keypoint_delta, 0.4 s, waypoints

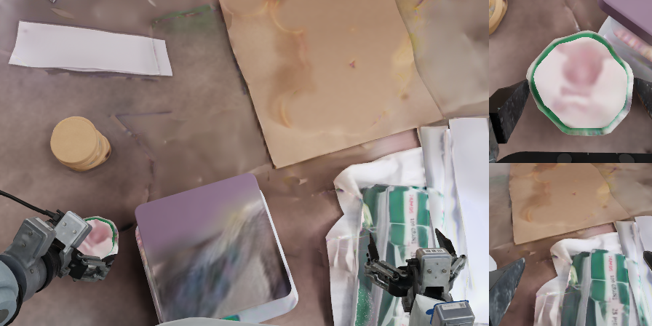R 246 959 186, -5 56 83, 100 -1 7, 101. L -257 1065 190, 28 88 38, 82 0 -58, 88. Camera 1192, 0 96 30, 100 0 0

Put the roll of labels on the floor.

L454559519483500513514499490
